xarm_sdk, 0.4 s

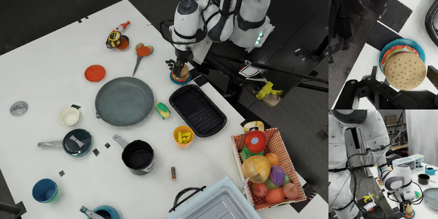R 349 -84 49, 0 -1 -100, 93 36 0, 88. Camera 957 402 1023, -36 -35 -86, -70 71 0
arm.set_servo_cartesian([348.5, -84.5, 48.8, 180.0, 0.5, 111.0])
arm.set_gripper_position(850)

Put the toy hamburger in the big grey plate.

arm.set_servo_cartesian([354.8, -85.2, 43.9, 180.2, 0.1, 111.0])
arm.set_gripper_position(423)
